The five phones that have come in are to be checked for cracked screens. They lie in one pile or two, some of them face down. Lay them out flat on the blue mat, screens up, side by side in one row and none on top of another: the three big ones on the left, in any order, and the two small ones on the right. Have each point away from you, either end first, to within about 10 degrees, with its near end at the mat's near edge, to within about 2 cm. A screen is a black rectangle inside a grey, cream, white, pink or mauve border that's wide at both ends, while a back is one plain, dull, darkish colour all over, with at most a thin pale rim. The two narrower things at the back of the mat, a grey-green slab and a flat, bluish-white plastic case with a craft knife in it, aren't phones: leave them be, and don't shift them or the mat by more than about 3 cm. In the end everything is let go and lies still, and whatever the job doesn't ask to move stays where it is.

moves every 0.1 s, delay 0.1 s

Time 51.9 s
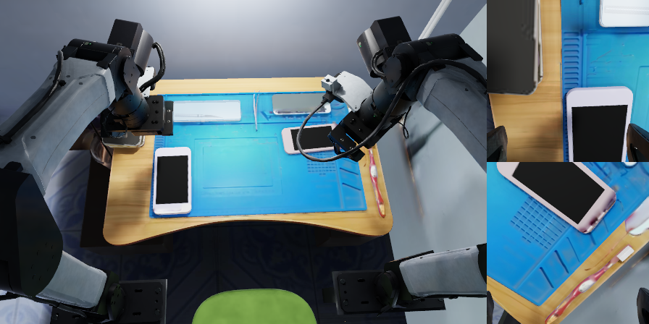C567 R560653324499600508569495572097 L458660332502599511600498505085

R485498514502479503500 L477495522493506501509
R485499514502479503500 L477495522493506500500
R485499514501478503500 L477495522492506500500
R485499513501479503500 L478497521492505500500
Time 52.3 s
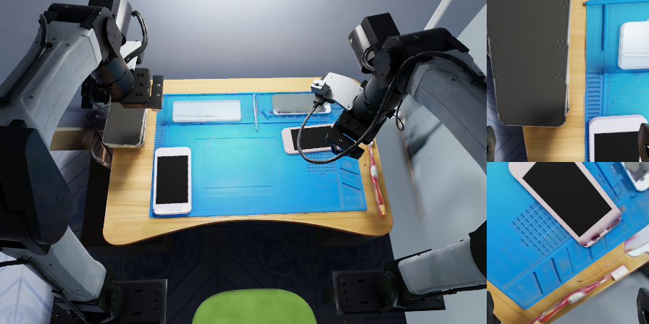C567 R558655327498600506553496585097 L450657346501599511600499502098

R484500514501476503500 L479507519492505500500
R484501513500475503500 L480515514491505500500
R486499511501480503500 L485516506492504500500
R485500512500478503500 L491512498493503499500
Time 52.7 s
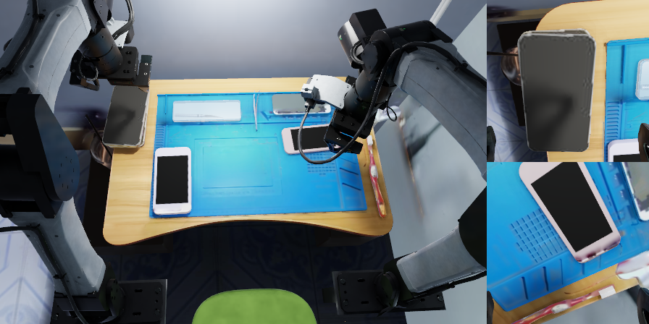C567 R555657330498600504535497594097 L444659355500600509600500499098

R484501512500476502500 L496506492494502499500
R483504514499473502500 L498503492495502499500
R484507511498473502500 L498503493495501499500
R488504508499478502500 L498503493495501499500
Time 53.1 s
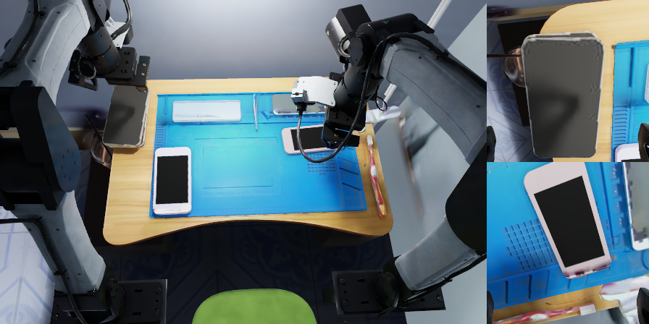C567 R552659333498600503517497599097 L443659355500600508600500498098

R490503506500483503500 L498503493495501499500
R491503505500486503500 L498505493495501499500
R491504506500488503500 L498505493495501499500
R490506507500489503500 L498505493495500499500
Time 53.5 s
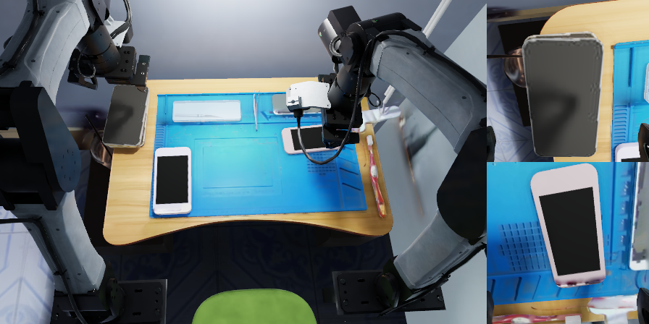C567 R551662334498600501500499600097 L443659355500600508600500497098

R490505507500490503500 L498505493495500499500
R490504507501490503500 L498505493495500499500
R491502507501492503500 L498505493495500499500
R492500506501494503500 L498505493495500499500
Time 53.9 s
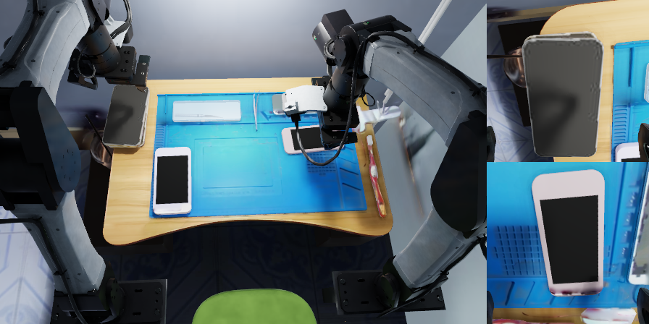C567 R549664335498600500493500600097 L443659355500600508600500497098

R494499505500496503500 L498505494496500499500
R494498504500497503500 L499504495497500499500
R495497504501497503500 L500502497
R495497504501497503500 L501501498
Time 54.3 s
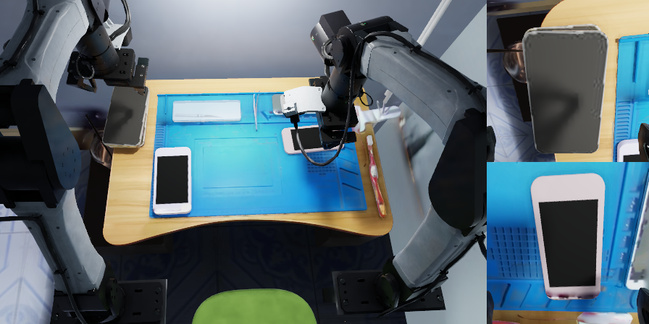C567 R549665335498600500491500600097 L443660354500600505600500497098

R495497504501498503500 L501501498
R495497503500498503500 L501501498
R495497503500498503500 L501501498
R495497503500498503500 L501501499
R495497503500498503500 L501501498
R495497503500498503500 L501501498
R495496503500498503500 L501501499
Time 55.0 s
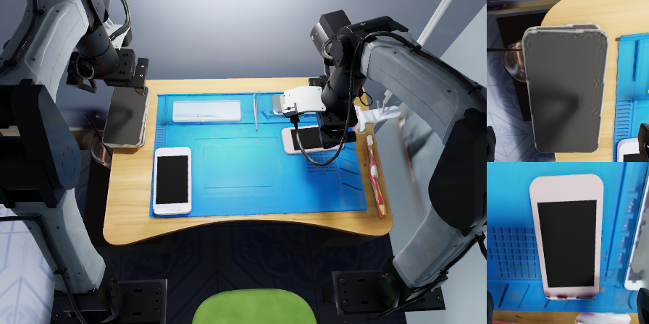C567 R549665335498600500490500600097 L443660354500600505600500497098

R495497502500498503500 L501501499
R497498500 L501501499
R498499499 L501501499
R498499499 L501501499
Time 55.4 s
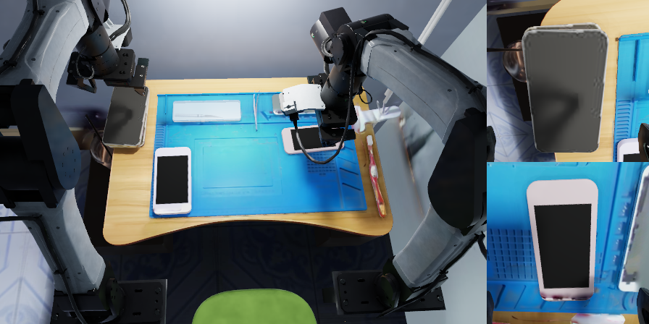C567 R548664336497600501489499599097 L443660354500600504600500497098

R498499499 L501501499
hold
hold
hold
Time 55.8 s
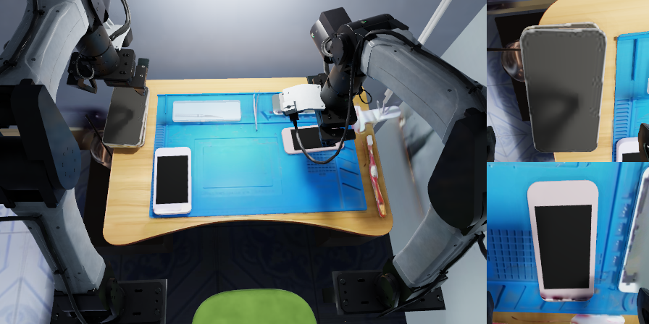C567 R548664336497600501489499599097 L443660354501600504600500497098

hold
hold
hold
hold
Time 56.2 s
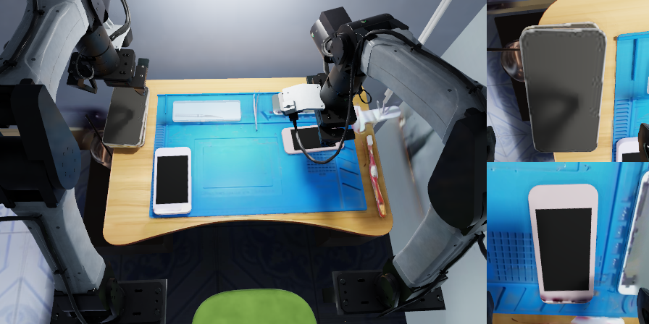C567 R547664336495600501488499599097 L443660354501600504600499497098

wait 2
R501503499500501499481
R501506499500501499481
R501508499500501499490
R501511499
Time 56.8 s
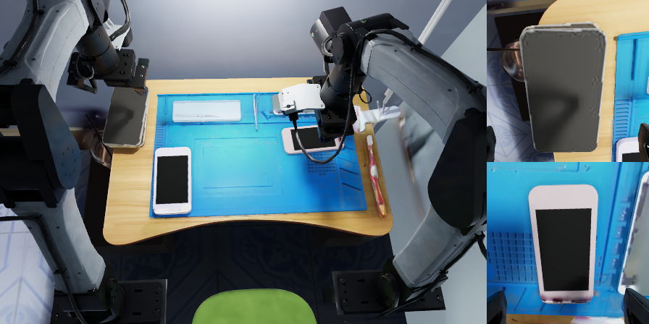C567 R547664336495600501488499599079 L443660354501600504600499497098

R501514499
R502514499
R501515499
R501515500
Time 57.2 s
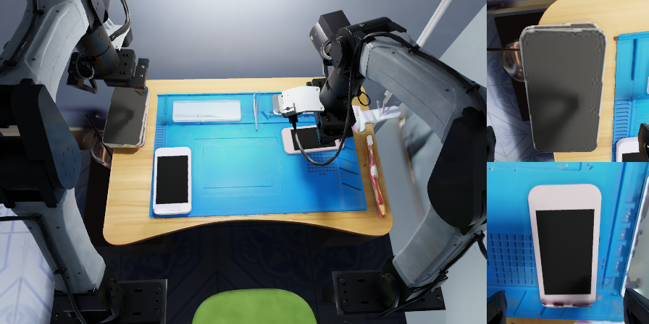C567 R548666336495600500488499599079 L443660354501600504600499497098

R501514500
R501514500
R501514499
R501514499
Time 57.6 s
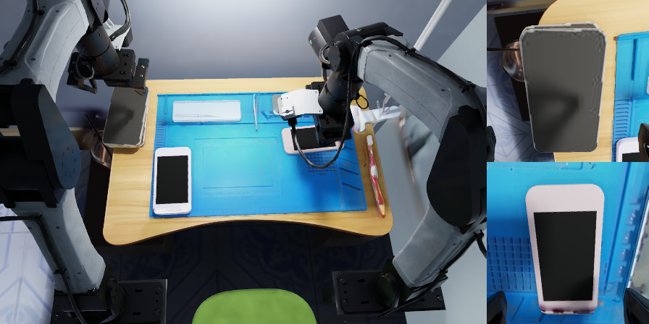C567 R548669336495600500488499599079 L443660354501600504600499497098

R501514499
R501515500
R501514500
R501515499
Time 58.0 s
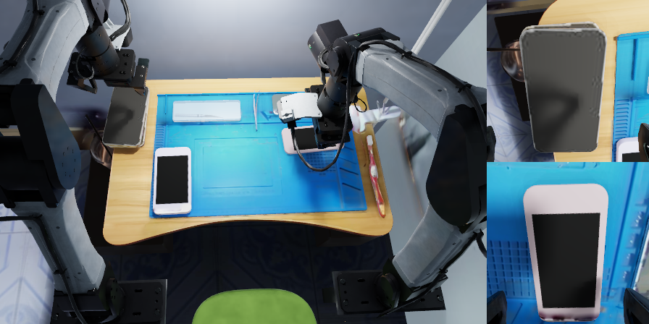C567 R548671336495600500488499599079 L443660354501600504600499497098

R501515499
R501514499
R501514500
R501514500
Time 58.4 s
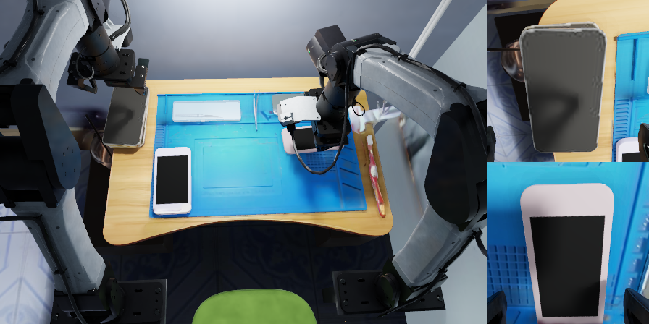C567 R548674335495600500488499599079 L443660354501600504600499497098

R501514500
R502514499
R501515499
R502514499
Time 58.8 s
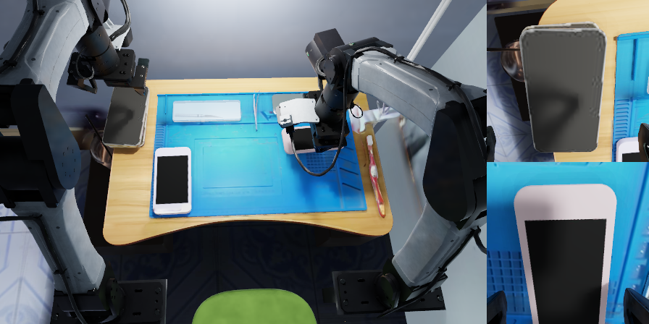C567 R548676336495600500488499599079 L443660354501600504600499497098

R501514499
R501514499
R501514499
R502514499
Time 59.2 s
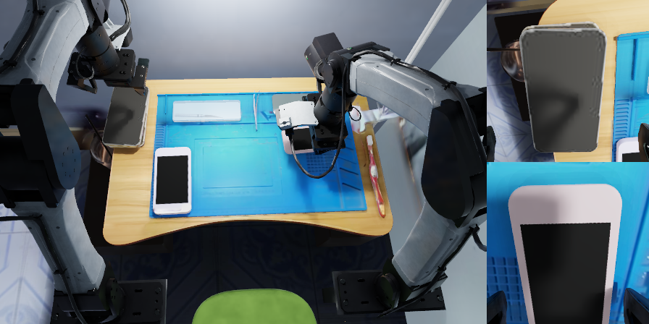C567 R548678335495600500488499599079 L443660354501600504600499497098

R502514499
R502514499
R501514499
R502514499
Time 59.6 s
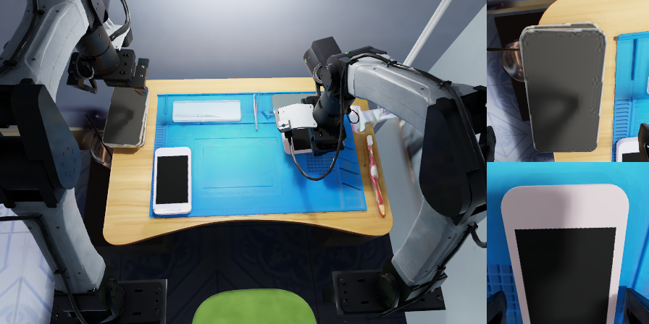C567 R548681335495600500488499599079 L443660354501600504600499497098

R502514499
R502513499
R500500500500500500500
hold
R500499500
hold
R500500500500500500460
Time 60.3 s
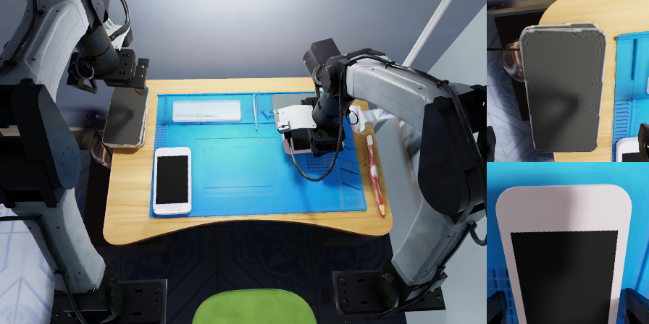C567 R548682336495600500488499599079 L443660354501600504600499497098

R500500499500500500460
R501500498499500500460
R501500498499500500460
R501500498500500500460
